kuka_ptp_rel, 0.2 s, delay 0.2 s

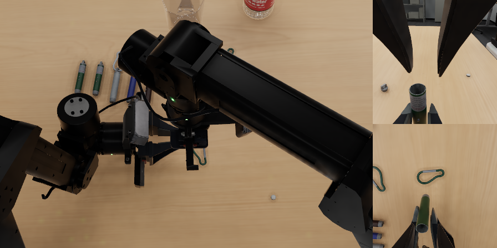R joints 54 125 122 -85 3 143, 261 26 124, -1 -1 -100, -100 1 1, 17. L joints -19 111 29 70 70 14, 265 40 75, 0 -100 -9, -100 0 0, 12. Camera 0 2 864, 35 4 -94, -2 -100 -5

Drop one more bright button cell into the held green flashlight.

R: PTP_REL {A1 -1.09, A2 -11.84, A3 -18.64, A4 7.02, A5 0.00, A6 -1.12}
R: GRIP(17.2)
L: GRIP(0.0)
